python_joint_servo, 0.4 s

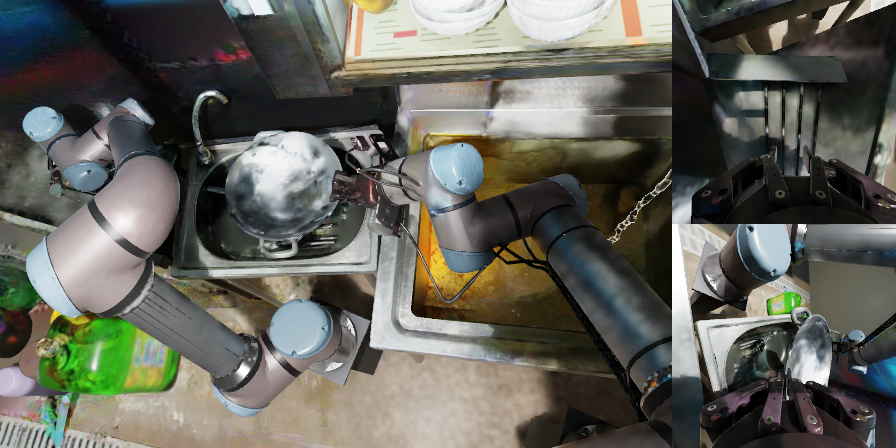R joints 130 -80 109 -150 -48 44, 259 325 198, -13 76 -63, -11 62 78, 6. L joints 155 -62 89 -127 -83 -31, 150 1005 38, -3 22 -97, -99 -11 0, 45. Camera 0 1 1023, 23 33 -91, 41 -89 -22
right.servo_j([2.275, -1.404, 1.899, -2.624, -0.837, 0.765])
right.gripper.move(0.006)
left.servo_j([2.701, -1.083, 1.549, -2.219, -1.453, -0.534])
left.gripper.move(0.045)

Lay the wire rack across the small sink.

right.servo_j([2.275, -1.404, 1.899, -2.625, -0.837, 0.765])
right.gripper.move(0.000)
left.servo_j([2.705, -1.063, 1.554, -2.244, -1.453, -0.530])
